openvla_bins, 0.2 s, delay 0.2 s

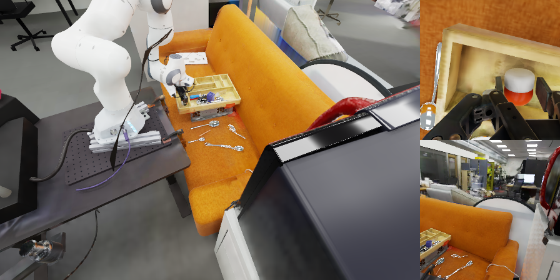R -186 -268 1293, 0 58 82, -47 -72 51, 42. Camera 1038, 0 -58 -81

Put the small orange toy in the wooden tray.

128 128 128 128 128 128 122
